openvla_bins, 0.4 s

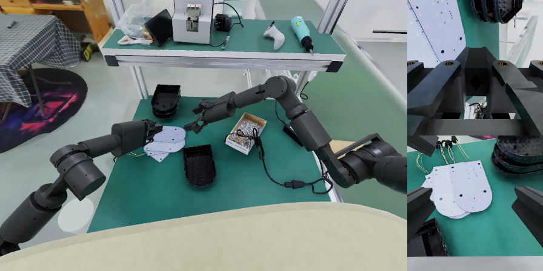R -53 -60 744, -73 21 66, 32 -75 58, 77. L -170 -28 724, 37 -22 90, 21 -93 -31, 0. Base. Head -8 51. Camera 668, 0 -63 -78

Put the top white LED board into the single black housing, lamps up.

126 127 134 129 129 132 119 127 131 132 128 126 126 66 128 128 128 128 128
